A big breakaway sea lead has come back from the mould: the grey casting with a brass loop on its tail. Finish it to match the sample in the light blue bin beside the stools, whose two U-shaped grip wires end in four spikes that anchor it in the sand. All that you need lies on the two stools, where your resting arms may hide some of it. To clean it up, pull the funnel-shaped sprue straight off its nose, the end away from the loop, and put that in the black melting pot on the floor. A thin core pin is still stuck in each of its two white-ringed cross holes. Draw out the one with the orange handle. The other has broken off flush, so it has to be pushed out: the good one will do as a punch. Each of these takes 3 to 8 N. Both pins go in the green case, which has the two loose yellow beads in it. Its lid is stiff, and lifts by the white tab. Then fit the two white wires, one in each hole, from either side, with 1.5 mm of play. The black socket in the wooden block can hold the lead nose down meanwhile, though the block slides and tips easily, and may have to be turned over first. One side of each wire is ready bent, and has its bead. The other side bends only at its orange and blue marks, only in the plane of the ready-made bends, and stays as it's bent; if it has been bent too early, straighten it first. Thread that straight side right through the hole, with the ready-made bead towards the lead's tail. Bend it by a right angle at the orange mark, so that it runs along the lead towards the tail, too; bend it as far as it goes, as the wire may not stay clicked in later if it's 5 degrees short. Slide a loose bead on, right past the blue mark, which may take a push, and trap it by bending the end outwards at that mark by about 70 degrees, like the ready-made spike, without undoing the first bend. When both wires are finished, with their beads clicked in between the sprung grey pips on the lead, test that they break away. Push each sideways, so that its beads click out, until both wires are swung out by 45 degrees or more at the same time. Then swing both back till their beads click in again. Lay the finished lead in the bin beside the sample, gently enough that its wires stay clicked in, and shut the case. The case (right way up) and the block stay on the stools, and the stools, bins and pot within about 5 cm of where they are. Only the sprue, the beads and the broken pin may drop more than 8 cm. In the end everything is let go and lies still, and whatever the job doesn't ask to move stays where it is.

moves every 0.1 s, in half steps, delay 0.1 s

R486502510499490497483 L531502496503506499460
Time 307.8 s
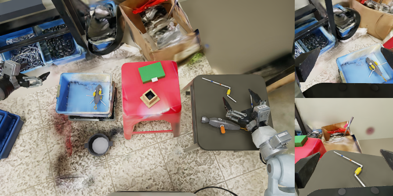C572 R583692320468531590594501533101e599702165 L392695347536558573591494459102e364653199

R473506518497480495483 L559506492503512499460
R469508523497476495488e585454537 L578512488503514499460
R482506515499486497500e568450516 L549508493501508498460
R485514514496486494500 L551508492501510498460
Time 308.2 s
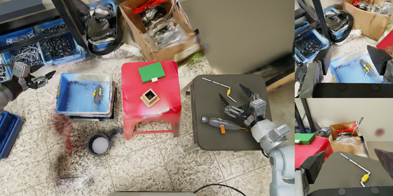C572 R577692324458532585589499545086e609697170 L402695345541556572588494454055e364652199

R473514516496480494500 L562506491503512499460
R469508523497476495500e571450551 L578510486503516497466
R484506516497486497500e553452530 L549508491501510498480
R487512515496488494500 L549510491501510498494
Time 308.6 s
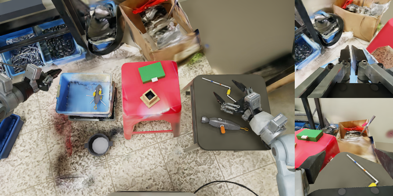C572 R572693328448535578582497557086e621689177 L413696344548554569584494447003e364651201

R475514517495482496500 L562508491503512499500
R469508523497476495500e557446563 L578512486503514499500
R484506516499486497500e541452541 L549508491501508498500
R484510516497486495500 L550508489501510498500
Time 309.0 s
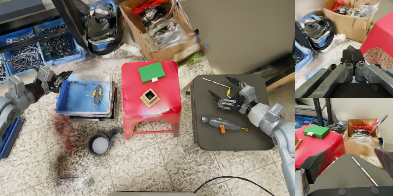C572 R566694331440538570574496567086e630680187 L425697342553552567580494441000e363648203

R475512519496480494500 L562508491503512499500
R471508524496476494500 L578510486503516499500
R486506516499488497500 L548508489501510498500
R488508517499488496500 L546508490501508498500
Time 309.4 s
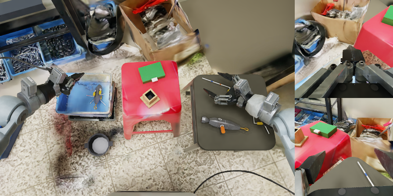C572 R560696335432542560565495576086e637670198 L437698341559550563575494434000e363645208

R475508519497480495500 L560510490503510499500
R473506525496476492500 L578512486503516499500
R488506517497486495500 L548510489501510498500
R487506519499488496500 L546510490501508498500
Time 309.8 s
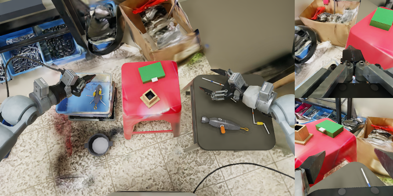C572 R555697338426545550554495584086e640664210 L448699339564548559570495429000e363640214

R474508521497480495500 L561508489501512498500
R468504527497476497500 L579510484503516499500
R484496524501488498500 L547508490503508499500
R484498522499488497500 L546512488500508500500e504494531
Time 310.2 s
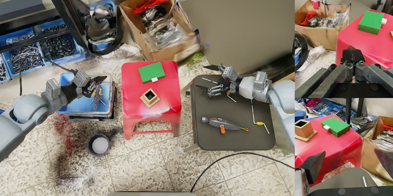C572 R549699342422548539542494591086e636672222 L459700338569546556564495424000e364635222

R474506521497480495500 L560510490501512498500
R470504528497478497500 L578506486503516497500
R485500520499488497500 L545506492501508498500
R484500522499488497500 L546506490501508498500
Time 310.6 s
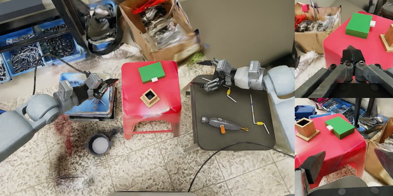C572 R543699346419551527529495596086e631678235 L472702335574545550558495419000e366632231

R474506521497480495500 L562506491503512499500
R468506527497478497500 L576508487503516499500
R483502520499488497500 L545506492503510499500
R485502520497488497500e484484549 L543512497503508499500
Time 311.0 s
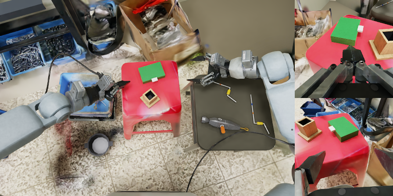C572 R538701349417554516517496599086e626680246 L482703334578543545552496414000e369630240

R477506520497480495500e473476567 L557516500503508499500
R468506527497476495500 L573520497503512499500
R483504520497486497500 L540512499501506498500
R483504520497488497500 L533526509
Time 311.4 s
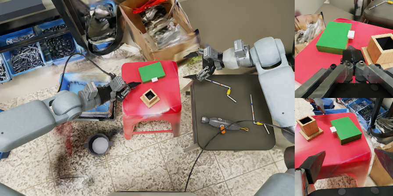C572 R532702352417556504503497600086e620677258 L493706333581541541546497411000e374629251

R479508520497482495500e469466561 L539540521
R465506524497476495500e456456576 L553552520500504500500
R487506519497488495500 L527532513
R476516522497482495500 L506512506
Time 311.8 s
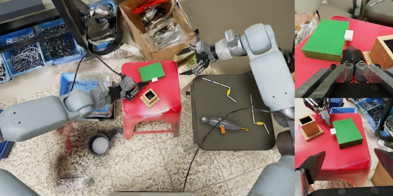C572 R526703355419559492490499599086e613671269 L501713336582541540545497411000e380631261

R466526520498474493500 L499498504
R468520519498480493500
R492528512498490493500e473448535
R492532504499492496500
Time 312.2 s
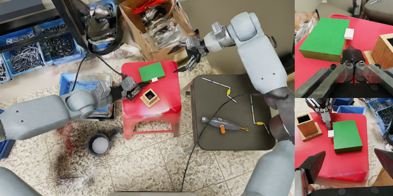C572 R519706357423560480475500597086e605661280 L502714337582541540545497411000e381631262

R484532497499492497500
R488522498498494499500
R492518499
R494514500501496498500
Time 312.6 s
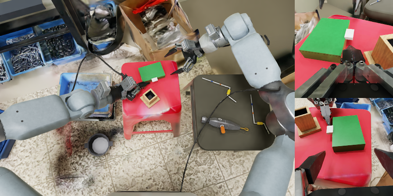C572 R516711357424560476470501595086e601658284 L502714337582541540545497411000e381631262

R492512499
R492512499501496498500
R492512499
R492508499500496500500
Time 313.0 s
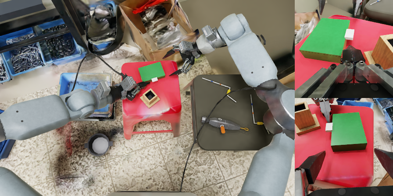C572 R514714356425561474468501595086e599657285 L502714337582541540545497411000e381631262

R497504501e491486508
R503504503
R503502503
hold
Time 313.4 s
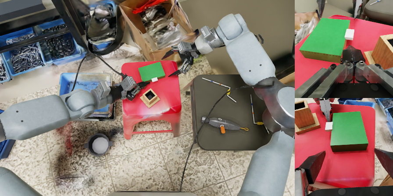C572 R514715356426561473466502594086e598656287 L502714337582541540545497411000e381631262

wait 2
R490504499 L509502505
R480510496 L518506510
R476514490 L524508510500498500500
R475518485 L522508509
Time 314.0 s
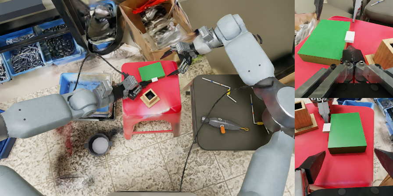C572 R512715356425561473467501594086e597656287 L504714338582541541546497411000e382631264

R487512489499498497464e497492503 L515506505
R494506492498498499464e496488505 L506504502
R500502500501498498474
R502502501501500498483
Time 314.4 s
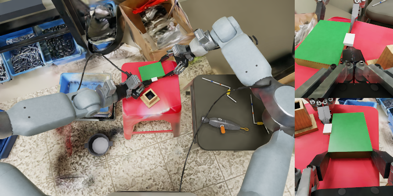C572 R509717354426561472466502594068e597655287 L506715339582541541546497411000e384632266

R500500500500500500483
R500500500500500500483
L500486500
L499470502
L497446509
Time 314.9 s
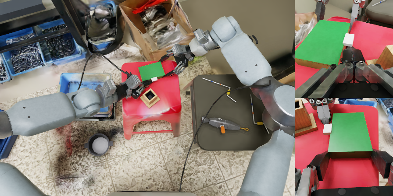C572 R509717355426561472466501594068e597655287 L506714339581542541546497411000e384631266

L497428520
L494424536
Re499484502 L489430545
Re499480504 L482438559
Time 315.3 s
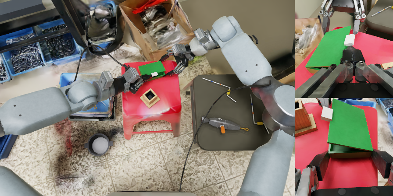C572 R509717355426561473466501594068e597654287 L505704342582542539545495411000e382627263

R504504495 L477448570
R502502494 L473468573
R499500496 L471484568
R499498496 L475494557
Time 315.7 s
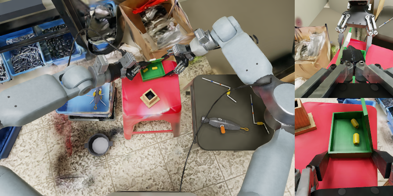C572 R509718355426562473467501594069e596652288 L503695353583540539545496411000e383624264

R499498496 L482500534
R499498496e497482503 L485504527
R499498496e497480503 L487506527
L484508530
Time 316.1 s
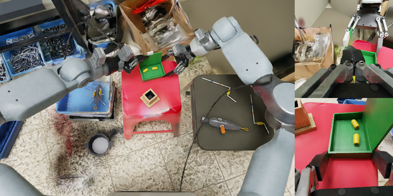C572 R509718355426561473467502594069e596651288 L500695358582541540545497411000e385625266

R497498495 L485506527
R497498495 L486506523
R497498495 L488506523
R497498495 L488506523
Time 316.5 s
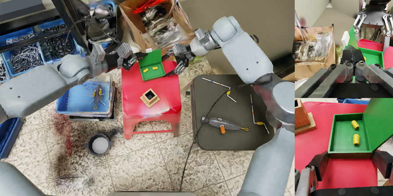C572 R509718355426562473467501594070e596649288 L499696362582541540545497411000e386625268

R497498495e494484504 L489506522
R497498495e494484504 L491504516
L493500508
L494500504
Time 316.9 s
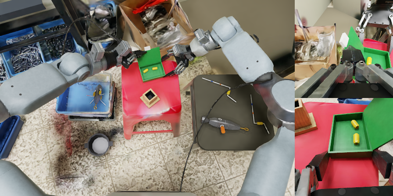C572 R509718355426562473467502594069e596648289 L498697364582541540545497411000e387626268

L494500504
L494500504
L494500504
L496500505
L496500505
L496500505
L496500505
L496500505
L496502505
L494502504
R500500500500500500516 L503486480503500499540
R500500500500500500516 L509470454504500495540
R503500505500502500513 L516468444502504494537
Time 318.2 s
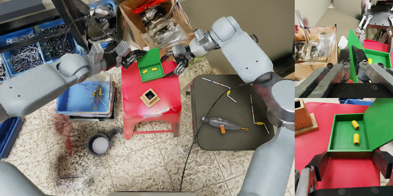C572 R509718354426561472465501594075e595648289 L498695363582539542547498412016e385626267

R506500508500502500505 L527474433504510489518
R504500508 L525474432508510484507
R526480511500508500500 L520480435506510481500
R546460515500514500500e540464480 L520484439505510485500
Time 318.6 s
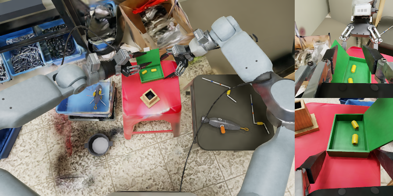C572 R509717354426561471465502594084e596647288 L500688352587530540543498410044e380627260

R554452520503516499500e544458477 L515488448504508487500
R555470493502514494500 L518484447505510485500
R555482468501512492500 L517484442505510485500
R546488465500508494500 L516488453504508489500
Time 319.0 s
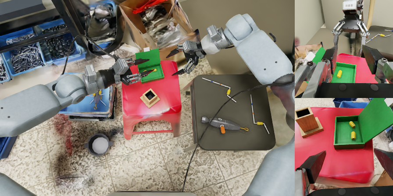C572 R520709354425563479474502597084e606640282 L503684342591518537538498407044e377630257

R538488462500508494500 L515490456504508489500
R546490456499510491500 L515488454504508487500
R555488449499512491500 L514488452504508487500
R533492465502508494500 L512492464501506492500
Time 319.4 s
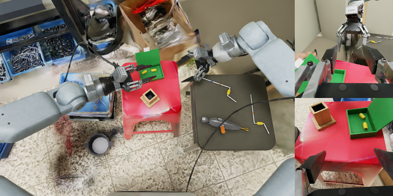C572 R529707346427567484481503598084e618635272 L505681335594509533533499406044e375632254

R533494465502508494500 L511492466501506492500
R544492458501510492500 L514486458504508489500
R556488451499512491500 L514486452504508487500
R534492467500508494500 L511492466503506491500
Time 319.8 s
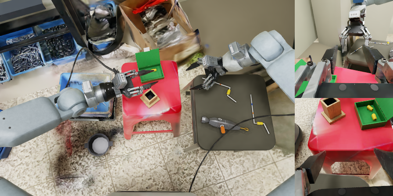C572 R538705337430570488487504599084e627632260 L506679328595501530530499405044e374634253

R534492467502508494500 L508498482e494520494
R546492458501510492500 L505500491e494518492
R556488453501512492500 L502498494
R534492467502508494500 L504500493
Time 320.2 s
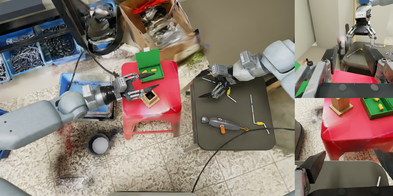C572 R547704329433574492493504600084e634631248 L507678326596498529529499404044e373637252

R534492467500508494500 L504500493
R546492458501510492500 L504500493
R556488453501512492500 L504500493
R534492467499508496500 L504500493
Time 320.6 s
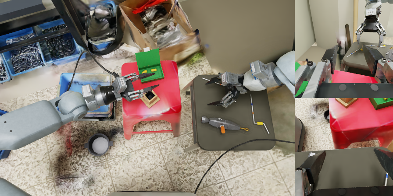C572 R555702321437577496499504600084e639633235 L507678326596498529529499404044e373638252

R534490469501508496500 L504500495e496514494
R547492459501512492500 Le496516492
R554488453501514492500
R532488468502508494500
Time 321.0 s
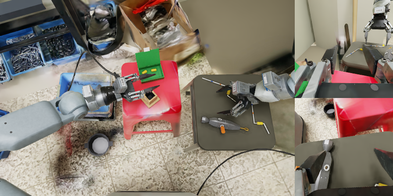C572 R564701312441580500506505600084e642637222 L507678325596498528528499404044e373639251

R533488471502508494500
R547488461501510492500
R554486457503512492500
R535488472503508497500
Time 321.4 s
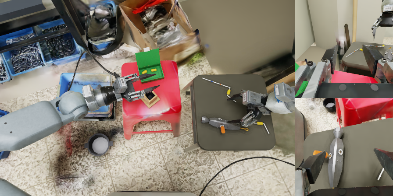C572 R573699304445584503511504599084e643642210 L507678325596498528528499404044e373639251

R534494469502510494470
R545500460500512487470
R534498467501510492479e492508449 Le497510495
R515508482500506494494e496490469 Le496512494
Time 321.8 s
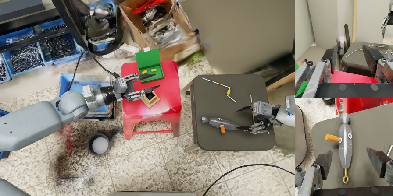C572 R580698296450587506518503598058e642648199 L507678325596498528528499404044e373640251

R510524489499506491500
R499534496499504489500
R493534502499502491500
R489532501498502493500
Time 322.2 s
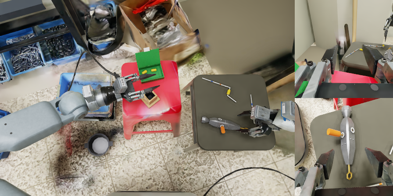C572 R581702294456589507520502598056e641647196 L507678325596498528528499404044e372641250

R493526502497502495500
R496520501497502495500e502482507
R499518504e502482507
R499516502499502496500
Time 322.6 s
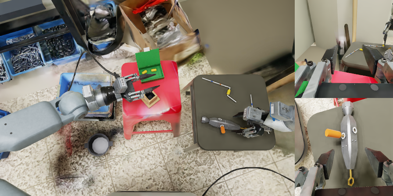C572 R579707294459591506520502598056e642645198 L507678325596498528528499404044e372641250

R499516502
R499516504499502496500
R499514504
R501508503
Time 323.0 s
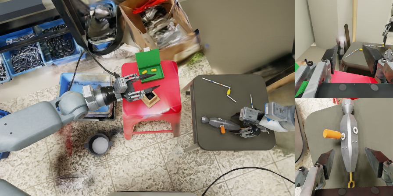C572 R578709294461592506520502598056e642643199 L507678325596498528528499404044e372641250

R506504502
R506504502
R506504502
R506504502
R506504502
R506504502
R504502501
R504502501
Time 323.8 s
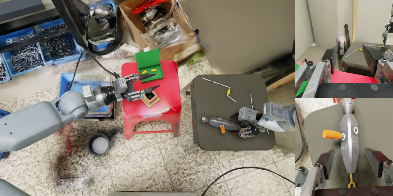C572 R578710294461592506520502598056e642643200 L507678325596498528528499404044e372641250

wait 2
R497512503
R492524506
R486530504
R484532503
R490518499500498500460
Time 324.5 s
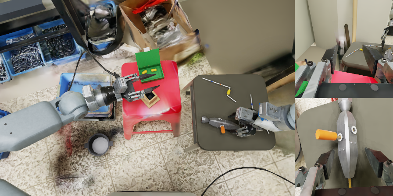C572 R577715296462592507522502598056e642643201 L507678325596498528528499404044e372641250

R495506496498498499460
R496500499500498500460
R497500501500500500466
R498500499500500500466
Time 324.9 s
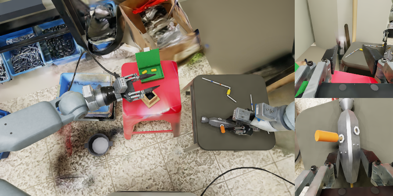C572 R576716296462592506521502598035e642643202 L507678325596498528528499404044e372641250

R500500500500500500465
R498470499
R498438499
R489418520504496501490
R483420532504492501490
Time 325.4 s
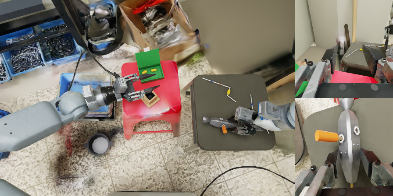C572 R575710295462592504520504598035e642642203 L507678325596498528528499404044e372641250

R472440547502486501490
R465456560502482501490
R463464559502482501490
R463468561502482501490
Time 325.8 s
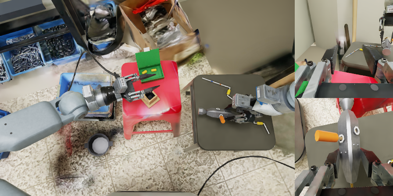C572 R569700303461592500510504599035e642640217 L507678325596498528528499404044e372641250

R461470561502482501490
R460470563502482501490e480494590
R478478541502488501490e486498554
R476482540501488503490
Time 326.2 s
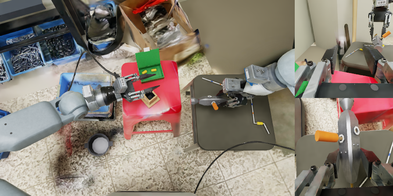C572 R561695314462592496497503600035e639637235 L507678325596498528528499404044e372641250

R469480549499484502490
R458472562501482503490
R476478540502490501490
R476478540502490501490e474462546
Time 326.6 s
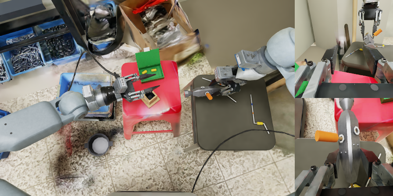C572 R554692323462592492486503599035e634634248 L507678325596498528528499404044e372641250

R466474550500484500490e461448561
R461472565502482501490
R482480542502490501490
R478480535500492500490e465460535
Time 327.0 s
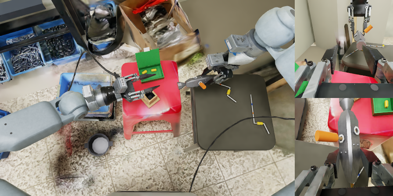C572 R547689332463592488476503597035e627627259 L507678325596498528528499404044e372641250

R463476534500488500490e454452542
R460474539502488501490
R475480530502492501490
R479486512
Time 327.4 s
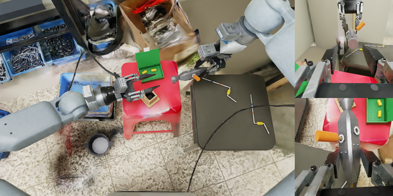C572 R541686337463592484468503595035e619620267 L507678325596498528528499404044e372641250

R477484501
R476486496e485462499
R476486496e484456497
R486488497
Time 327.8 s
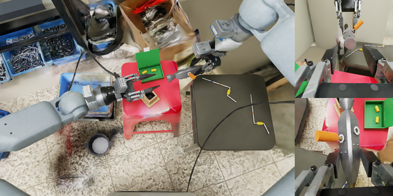C572 R536685338463592484467504594035e616616268 L507678325596498528528499404044e372641250

R484490497
R482490496
R480488496e485470499
R486488497e484464497
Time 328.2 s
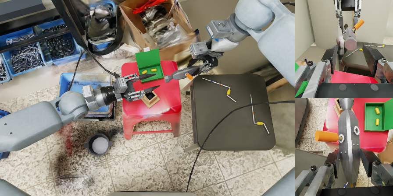C572 R534684337464592484467504594035e615613268 L507678325596498528528499404044e372641250

R496492501
R499496502
R496494501
R496492501
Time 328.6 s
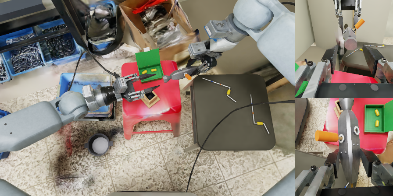C572 R533684337464592484467504594035e613609268 L507678325596498528528499404044e372641250

R496492501
R496492501
R496494501
R496496501
R497496501
R498496499
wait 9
L518502504
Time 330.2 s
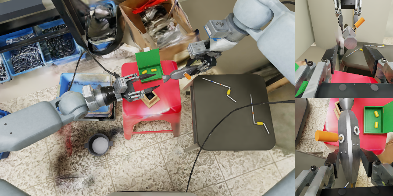C572 R533683337464592484467503594035e613609268 L507678325596498528528499404044e373641251

L535504508
L546502509
L544500513
L527498509501500498460
